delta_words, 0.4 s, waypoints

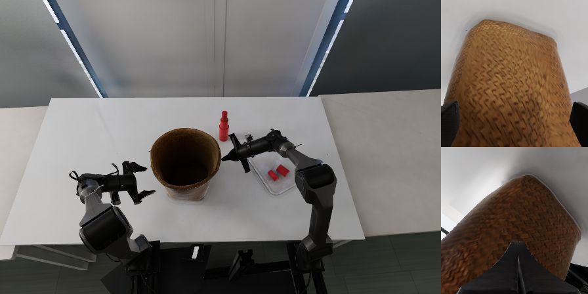R 32 945 498, -82 58 -3, 42 54 -73, 0. L -265 921 387, 62 69 36, -40 -11 91, 95. Camera 1073, 1 86 50, 100 -1 0

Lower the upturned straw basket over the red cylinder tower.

R left 9 up 3 away 7 tipnear 3 tipleft 3 L right 9 down 22 near 2 tipnear 4 tipright 7 open 1
